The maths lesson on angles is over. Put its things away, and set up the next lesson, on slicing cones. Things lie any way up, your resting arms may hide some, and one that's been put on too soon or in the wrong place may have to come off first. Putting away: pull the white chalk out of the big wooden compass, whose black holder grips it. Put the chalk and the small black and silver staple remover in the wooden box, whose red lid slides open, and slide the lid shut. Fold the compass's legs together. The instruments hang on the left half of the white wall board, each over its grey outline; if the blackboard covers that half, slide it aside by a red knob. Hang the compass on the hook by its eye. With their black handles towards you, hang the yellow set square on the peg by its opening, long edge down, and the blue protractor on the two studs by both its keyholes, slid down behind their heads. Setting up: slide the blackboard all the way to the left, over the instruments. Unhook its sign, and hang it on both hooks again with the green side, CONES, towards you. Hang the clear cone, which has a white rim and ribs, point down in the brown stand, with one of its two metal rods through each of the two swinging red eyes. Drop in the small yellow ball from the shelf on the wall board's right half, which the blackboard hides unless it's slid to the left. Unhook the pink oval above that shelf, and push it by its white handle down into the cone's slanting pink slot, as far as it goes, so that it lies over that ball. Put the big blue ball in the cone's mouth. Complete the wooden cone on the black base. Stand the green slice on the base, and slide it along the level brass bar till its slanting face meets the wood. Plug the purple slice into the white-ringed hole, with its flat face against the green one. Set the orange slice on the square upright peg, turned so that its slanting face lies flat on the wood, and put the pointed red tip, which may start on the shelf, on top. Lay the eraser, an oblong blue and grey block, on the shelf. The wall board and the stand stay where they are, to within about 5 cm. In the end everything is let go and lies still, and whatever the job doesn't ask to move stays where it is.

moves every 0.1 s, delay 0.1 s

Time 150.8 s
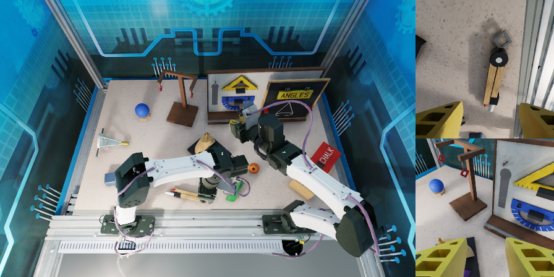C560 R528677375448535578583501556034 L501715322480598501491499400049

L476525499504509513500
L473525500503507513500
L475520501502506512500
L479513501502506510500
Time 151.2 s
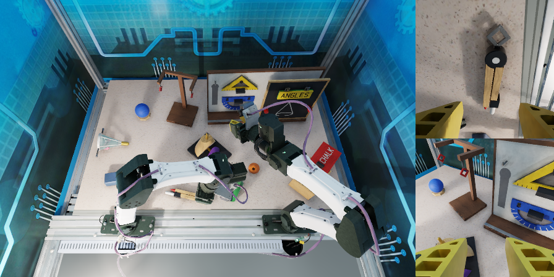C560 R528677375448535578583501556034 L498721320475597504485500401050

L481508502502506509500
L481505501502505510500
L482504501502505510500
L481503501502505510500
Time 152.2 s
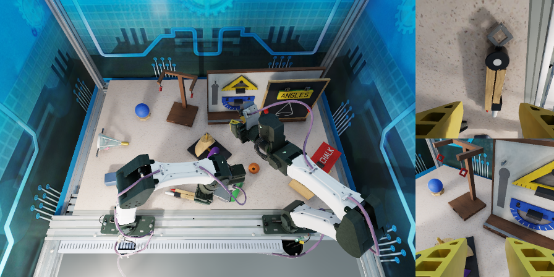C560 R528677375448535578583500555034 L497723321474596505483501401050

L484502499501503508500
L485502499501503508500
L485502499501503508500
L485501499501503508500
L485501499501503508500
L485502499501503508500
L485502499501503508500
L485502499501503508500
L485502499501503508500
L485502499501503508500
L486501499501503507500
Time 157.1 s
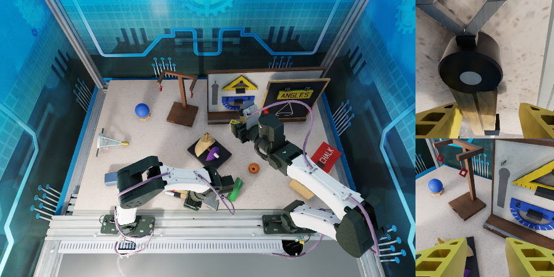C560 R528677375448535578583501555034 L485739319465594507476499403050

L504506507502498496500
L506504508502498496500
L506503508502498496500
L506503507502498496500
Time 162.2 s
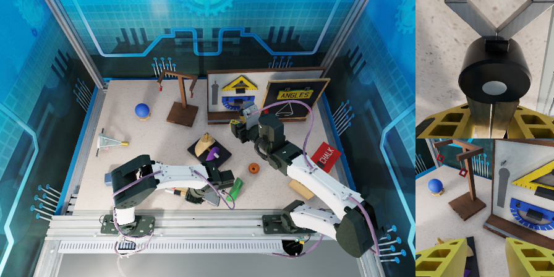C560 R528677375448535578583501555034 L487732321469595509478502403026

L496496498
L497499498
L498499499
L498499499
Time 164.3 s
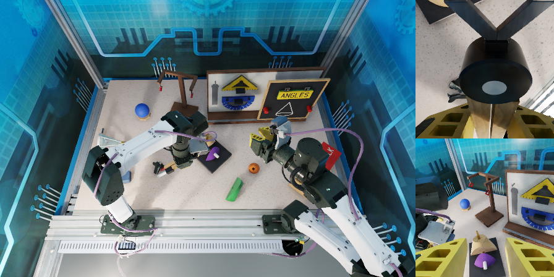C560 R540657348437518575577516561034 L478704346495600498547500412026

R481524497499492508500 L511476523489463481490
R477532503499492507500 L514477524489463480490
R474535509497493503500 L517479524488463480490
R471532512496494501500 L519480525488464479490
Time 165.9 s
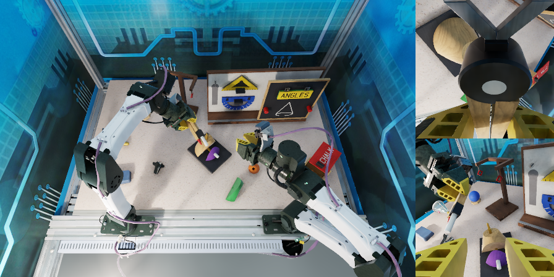C560 R530670352431519570572524565034 L489684374562578509570440539026

R493510498499497500500 L539489511493481471490
R493510498499497500500 L537492507494486474490
R494510498 L532492505497492479490
R496507499 L527490504500496482490
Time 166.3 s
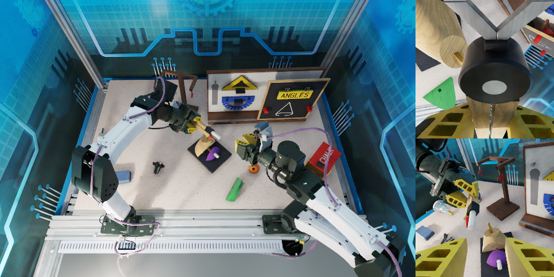C560 R530672351430520569572524566034 L495687375571568516547436561026

R498503499 L522486505503499485490
L518484503505501487490
L516483503505503488490
L515484501506504489490
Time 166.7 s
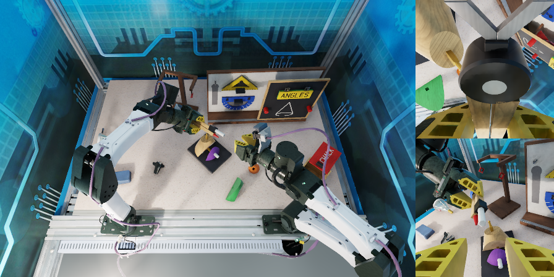C560 R529673351430520569571524566034 L498688376573565519540436566026

L515486501505505490490
L515487501505505490490
L514487501505505490490
L514487501506504490490
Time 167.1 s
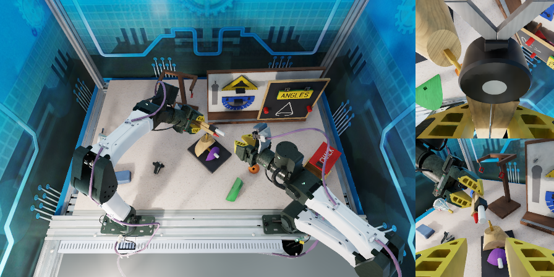C560 R529673351430520569571524566034 L498687376574564519539436566026

L514487501506504491490
L514487501506504491490
L514487501506504491490
L514487501506504491490
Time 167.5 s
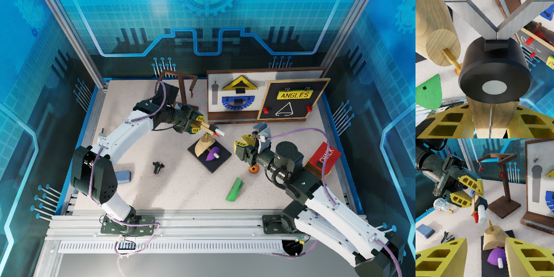C560 R529673351430520568571524566034 L498687376574564519539436566026

L514488501506505491490
L514487501506505491490
L514488501506505491490
L514488501506505491490
L514488501506505491490
L514487501506505491490
L514488501506505491490
L513488501506504492490
L511489501505504492490
L511489501505503493490
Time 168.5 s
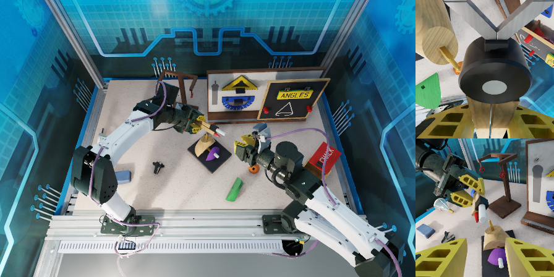C560 R529673351430520568571524566034 L499687376575563519538435565026

L511490502505503493490
L510490502505503493490
L510490502505503493490
L510490502505503493490
L510490502505503493490
L510490502505503493490
L509490502505503494490
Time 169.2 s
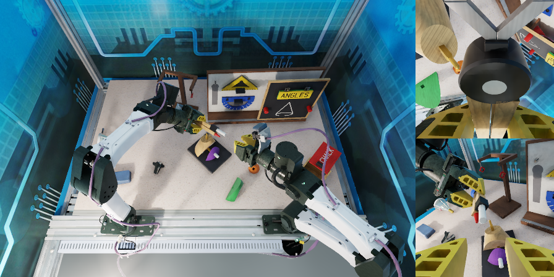C560 R529673351430520568571524566034 L499687375576562518538434565026

L508490503505502495490
L505491504505501496490
L504493504504501497490
L503495503503500498490
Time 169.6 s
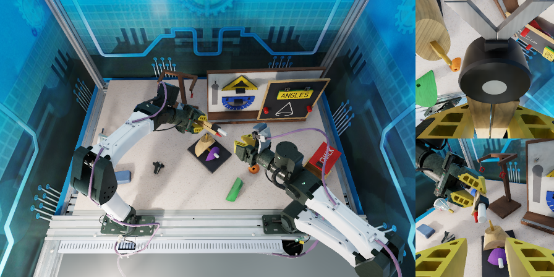C560 R529673351430520568571524566034 L501685375579559518537432563026

L503496503503500498490
L503496504503500498490
L502496504503500498490
L502495504503500498490
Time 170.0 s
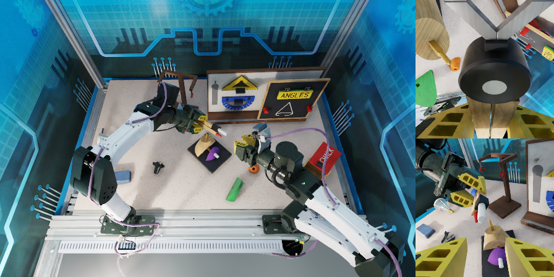C560 R529673351430520568571524566034 L501685375579559518537432563026

L502496504503500498490
L502496504503500498490
L502496504503500498490
L502495503503500498490
L502495504503500498490
L502496503
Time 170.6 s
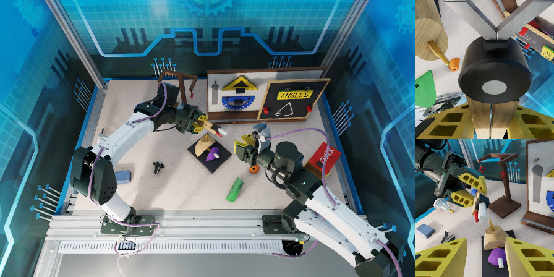C560 R529673351430520568571524566034 L501685375579558518536431562026

L502497503
L501497502
L501497502
L501497502
L501498502
L501498502
L501498502
L501497502
L501497503
L501497502
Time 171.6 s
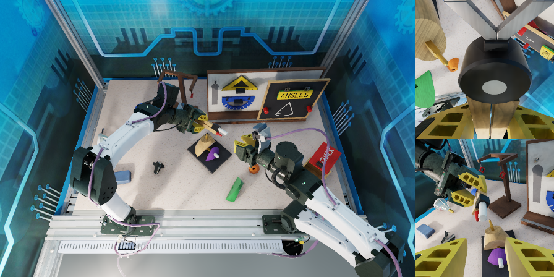C560 R529673351430520568571524566034 L501685376579558519536430562026

L501498502
L501498502
R496495504503500502500 L501498502
R491490507505500504500 L501498502
R483493514505499504500 L501498502
R479499518504499503500 L501498502
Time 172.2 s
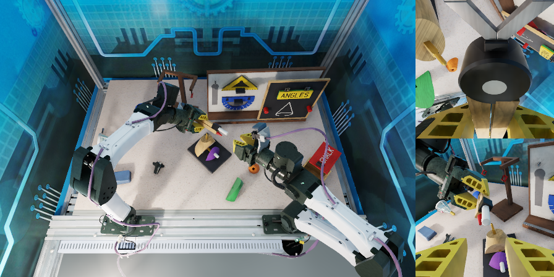C560 R527672352428517568570524568034 L502685376580557519536430562026

R484501517503500502500 L500498501
R487501514503501502500 L500498501
R489499512503501502500 L500498501
R490497512503502502500 L500498501
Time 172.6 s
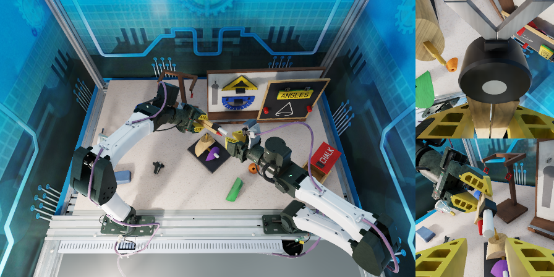C560 R521675356427518566568524569034 L502685376580557519536430561026

R493499511502502502500 L500498501
R495498510502502502500 L501499501
R496497510502503502500
R496499510502503501500
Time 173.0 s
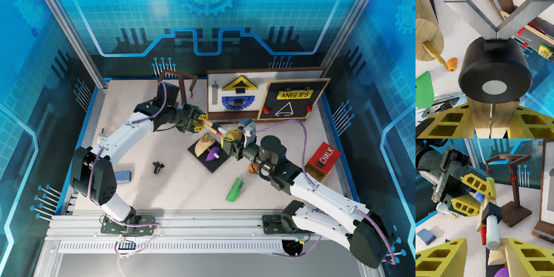C560 R518676358426516565567524570034 L502684376580557519536429561026

R496502510
R497502510501503500500
R499502509501503500500
R500501508501503500500
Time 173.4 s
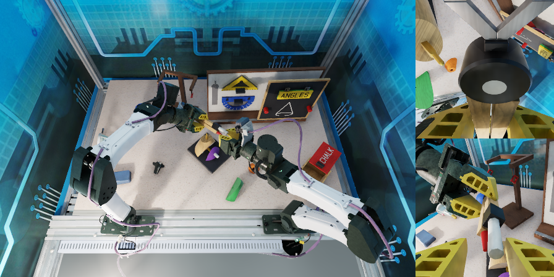C560 R516677359426516565567524570034 L502684376580557520536429561026

R501499506501503500500
R502499506501503500500
R502500505500503500500
R502500505500503500500
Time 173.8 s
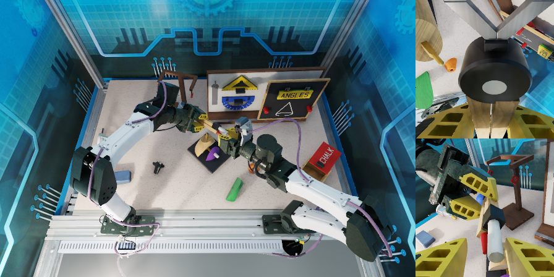C560 R515677360426515565567524570034 L502684376580557520535429561026

R502501505500503500500
R502501505500503499500
R502501505500503499500
R502502505500503499500
R502501505500503499500
R502502505500503499500
R503501505500503499500
R502501505500503499500
R502501505500503499500
R502502505500503499500
R502502505500503499500
R502501505500503499500
R503502505500503499500
R502502505500503499500
R502502505500503499500
R502501505500503499500
R502501505500503499500
R502501505500503499500
R502501505500503499500
R502502505500503499500
R502501505
R502500504
R502499503
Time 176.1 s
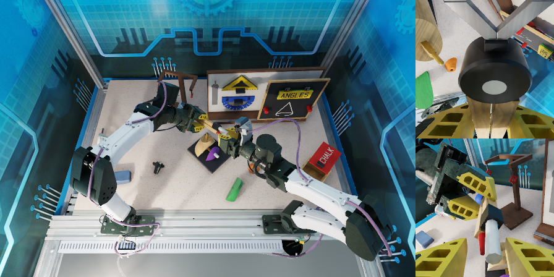C560 R515678360426515566567524570034 L502684376580557520535429561026

R502498503
R502499503
R502499503
R502498503
R502499503
R502499503
R502499503
R502498503
R502499503500502500493
R502499503500502500493
R501499502500501500486
R501498502500501500486
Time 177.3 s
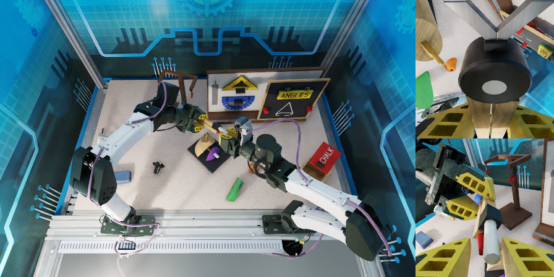C560 R516678361427516566568524569025 L502684376580557520535429561026

R501499502500501500487
R501499501500501500490
R500499501501501500491
R500499501501500499491
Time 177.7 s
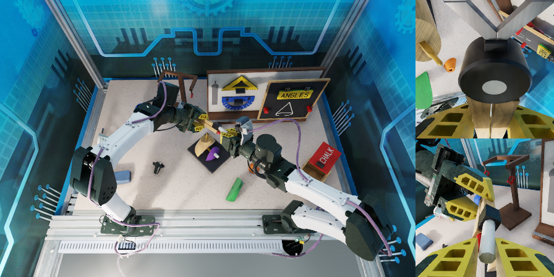C560 R516677361427515567568525568014 L502684376580556520535429561026

R500500501501500499495
R500500501501500499495
R500499501501500499495
hold
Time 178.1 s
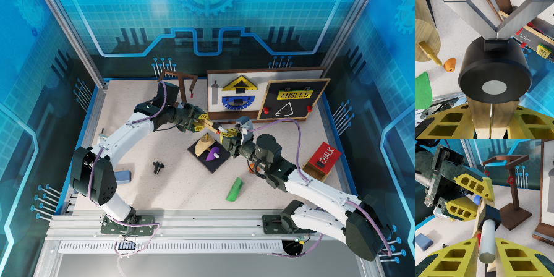C560 R516677361427515567568526568014 L502684376580556520535429561026

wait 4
R501498500502500499487 L494504505500498503490
R501497500 L490506511501495505490
R502496499 L486508515501493506490
R503494498 L484510518502491507490
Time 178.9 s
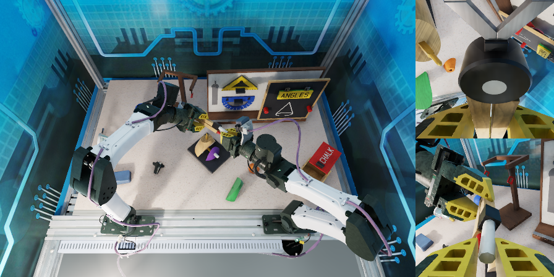C560 R516677361427515567568526568014 L502684376580556520535429560026

R504493497503500500490 L480512522502489508490
R506492496503500500490 L476513526502487509490
R505492496503500500490 L477513526502487509490
R507491495503500500490 L473515529503486510490
R508490494503500501490 L471516531503484511490
R509489493504500501490 L469517533503483511490
R510489492504500501490 L467518535503482512490
R511488490504500501490 L464519537503481513490
R510488490504500501490 L463519538503481513490
R511487490505500501490 L462519538503481513490
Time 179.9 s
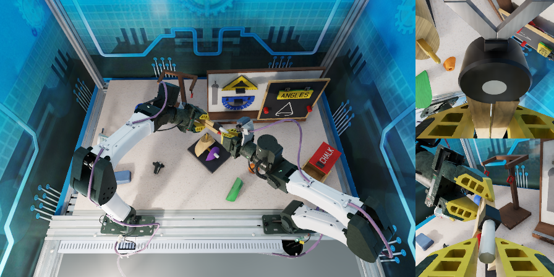C560 R517677360427515567568526568014 L503684376581556519535429560026

R512486490505500502490 L461519539504481513490
R512486490505500502490 L460520540503480513490
R510486491505500501490 L459521541503480514490
R509487492505500501490 L457522542503479514490
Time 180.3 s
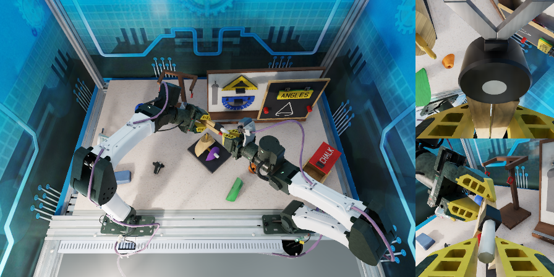C560 R518676359427515567568526568014 L504683375582555518535428560026

R509488493505500501490 L457522542503479515490
R509488493505500501490 L457522542503478515490
R509488493505500501490 L457522542503478515490
R509488493505500501490 L456522543503478515490
R508489493505500501490 L456522543503478515490
R508489494505500501490 L456522543503478515490
R509487493505500501490 L451524547504476517490
R509486493505500502490 L447526552504473518490
R509487493505500502490 L447526551504473518490
R509487493505500501490 L447526551504474518490
R509487493505500501490 L447526551504474518490
R509487493505500501490 L447526551504474518490
R509487493505500502490 L447526551505474518490
R509487493505500501490 L447526551505473518490
R509487493505500501490 L447526551504473518490
R509487493505500501490 L447526551504473518490
R509487493505500501490 L447526551504473518490
R509487493505500501490 L447526551504473518490
R509487493505500501490 L447526551505473518490
R509487493505500501490 L447526551504473518490
R509487493505500501490 L447526551504473518490
R500500500500500500490 L500500500500500500490
hold
L497501503
R502499501 L497502504
R502499501500501500518 L497502504
R502500501500501500518 L497501504
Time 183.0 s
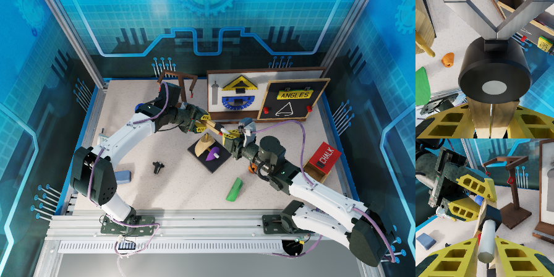C560 R518676359427515567568527568014 L504683374582554517535428559026

R502500501498501502514 L497501504
R503500501496502503500 L497501504
R503500501494503504500 L497501504
R503499501492503506500 L497501504
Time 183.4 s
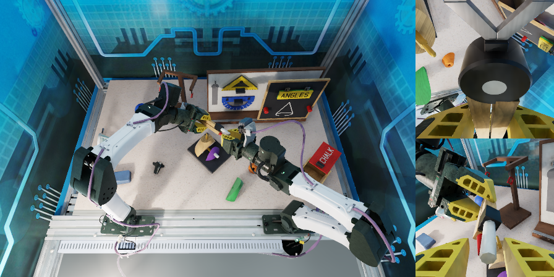C560 R518676359427515567568527568030 L504683374582555517535428560026

R503499501491504507500 L497501504
R503499501490504507500 L497501504
R503498501489504507500 L497501504
R503498500489504507500 L497501504
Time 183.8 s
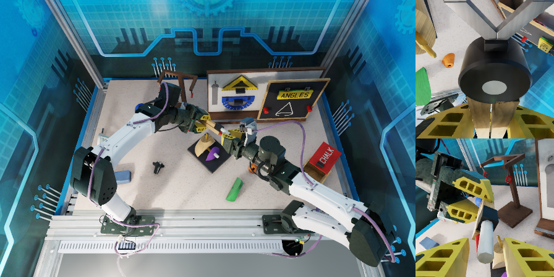C560 R518676359428515568569534565030 L504683374582555517535428560026

R502495500489504508500 L498500504
R502493500490504508500 L498500503
R501491500491503509500 L498500503
R502491500491503508500 L498500503
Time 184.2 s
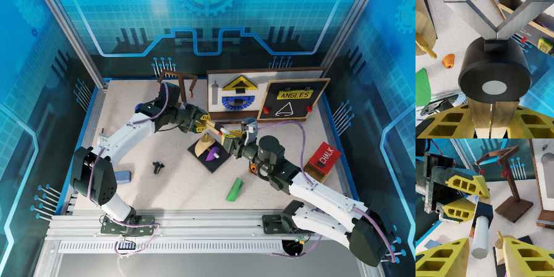C560 R519677359430518569569542559030 L504683375582555518535428560026

R502491500490503508500 L498500503
R502490500490504508500 L499500502
R502490500491504508500 L499500502
R502491499491504508500 L499500502
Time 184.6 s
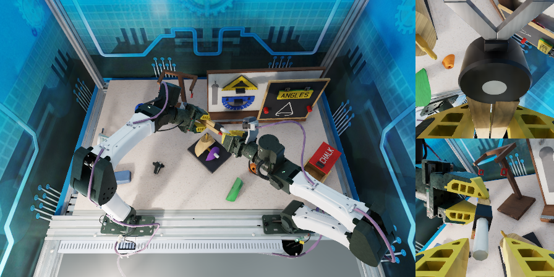C560 R519677360430519569568550554030 L504683375581555518535428560026

R502491499493503507500
R501490499494503506500
R501489499496502505500
R501489499497502504500
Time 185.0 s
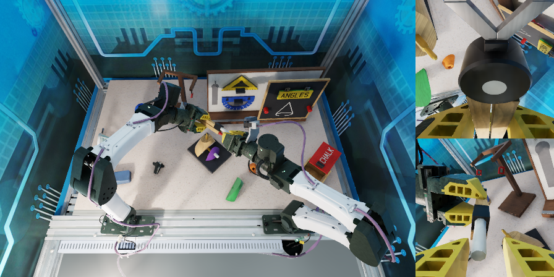C560 R519677360431520570567555550030 L504683375581555518535428560026

R501491498498501503500
R501491498498501503500
R501491498498501503500
R501491498498501503500
R501491498498501503500
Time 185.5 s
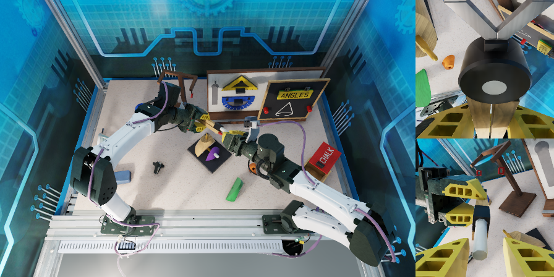C560 R519676360431520570567556549030 L504683375581555519535428560026

R501491498499501503500
R501491498499501503500
R501491498499501503500
R501491498499501503500
R501491498499501503500
R501491498499501503500
R501491499
R501493500
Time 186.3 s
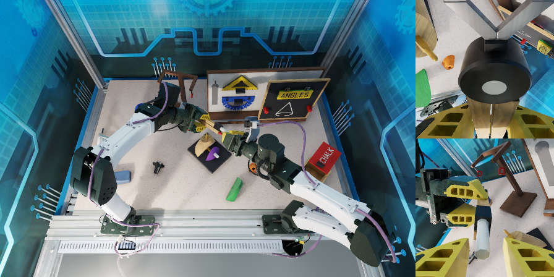C560 R519676360431520570566558548030 L503683375581555519535428560026

R501497500
hold
hold
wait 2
R499500501
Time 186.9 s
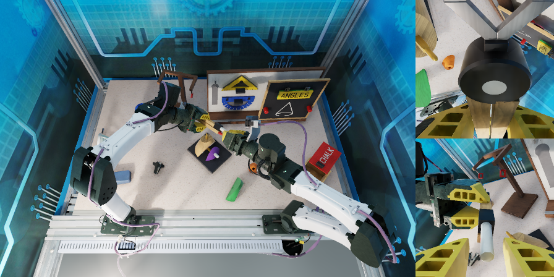C560 R519674360431519570565559548030 L503683375581555519535428560026

R498500502
R497501503
R496502503
R496502503
R496502503
R496501503
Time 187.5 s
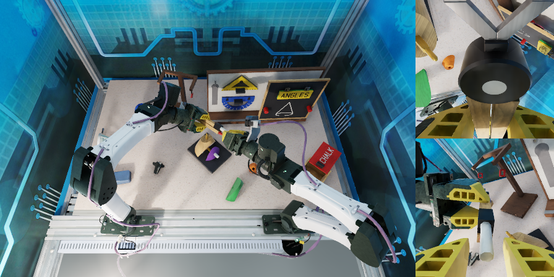C560 R519675360432520570566559547030 L503683375581555519535428560026

R497500503
R497500503
R497500503
R497500503
R497500503
R497499502
R498497502
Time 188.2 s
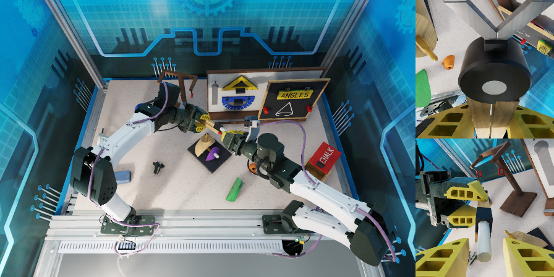C560 R519676360432521570566558547030 L503683375581555519535428560026

R498497502
R498497502
R498498502
R498498502
R498498502
R498497501
R498497501
R498496501
R498497501
R498496501
R499497502
R499497502
R498497501
R498497501
R499497502
R499497501502500500491
R498497501502500500491
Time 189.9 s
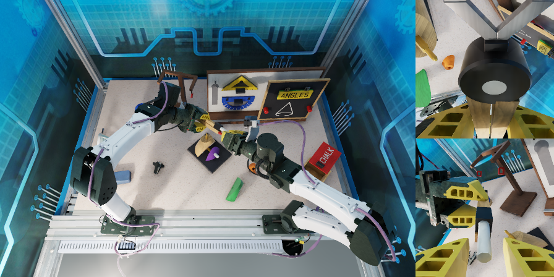C560 R519676360432521570566558547028 L503683375581555519535428560026

R498497501501500500483
R498497501501500501485
R499497502501500501488
R499499502501500500491
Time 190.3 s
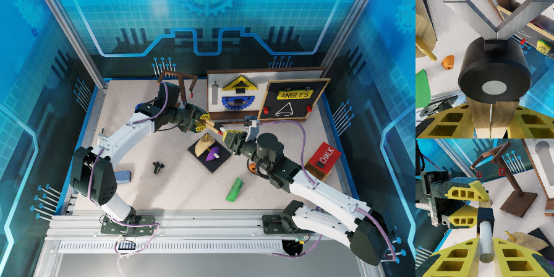C560 R518675360432521570566558547011 L504683375581555519535428560026

R499499502501500500495
R499499502501500500495
R499499502501500500495
R499499501
R499499501
hold
R499499501
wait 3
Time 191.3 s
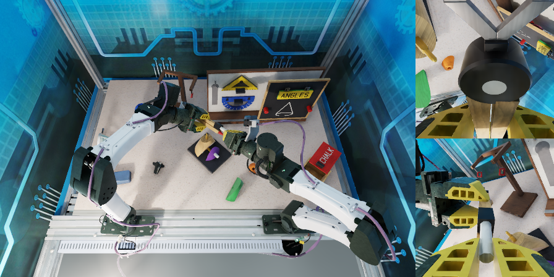C560 R518675360432520570566558547010 L503683376581555519535428560026

hold
R501498500501500500490 L496503505500497502490
R502498500 L492505510501495503490
R503497499 L488507515502492505490
R504496498501501500490 L485509519502490506490
R506495496 L481510522502489507490
R507495495 L479512525502487507490
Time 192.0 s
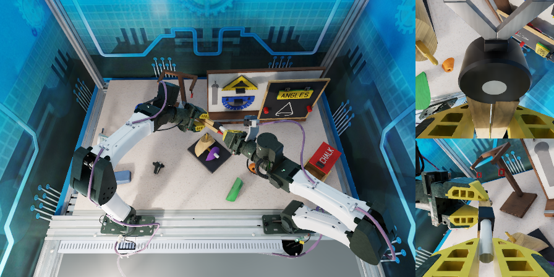C560 R518675360432520571566558547010 L503683377580556521535428560026

R508494493502500501490 L477513527502486508490
R509493492 L475514528502485509490
R508493491 L479513523502487508490
R508498491 L488510514501492505490
